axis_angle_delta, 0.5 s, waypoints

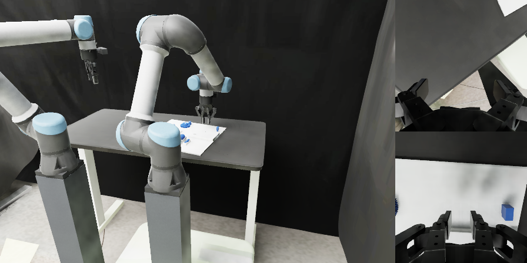R 587 -278 62, -1 0 -100, -13 -99 0, 25. L 330 253 326, 2 1 -100, -67 -74 -3, 85. Camera -807 -576 585, 90 22 -38, 24 -97 -1

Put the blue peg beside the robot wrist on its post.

right position: -1.1 -7.1 -0.2; rotation: 0.02 -0.34 0.94 1.8
